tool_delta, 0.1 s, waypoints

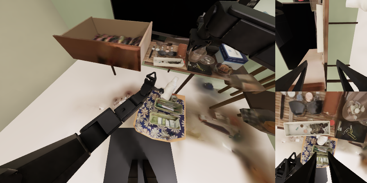R 309 259 440, 3 96 29, 99 0 -10, 26. L 113 420 370, 46 0 89, 0 100 0, 69. Base. Camera 437, 0 86 51, 100 0 0

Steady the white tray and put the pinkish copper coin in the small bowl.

R500499500500500500499 L500500500500500500499 B505501502
